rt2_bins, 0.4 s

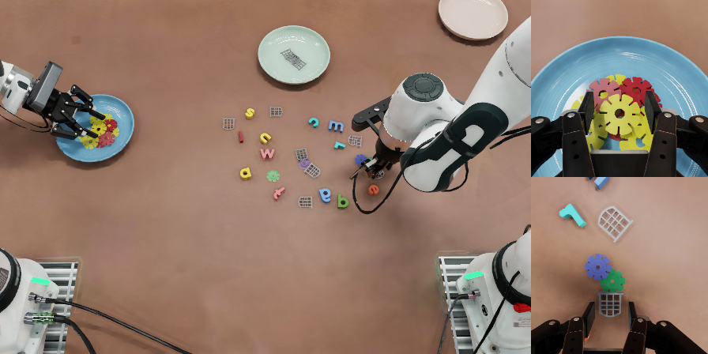R 289 -303 20, 1 0 -100, 49 -87 1, 44. L 417 408 33, -17 -77 -62, -98 22 0, 53. Camera -214 -5 1083, 42 -1 -91, -2 -100 0

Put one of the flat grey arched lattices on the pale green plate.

0 128 128 128 128 128 128 127 128 128 128 128 128 128 102
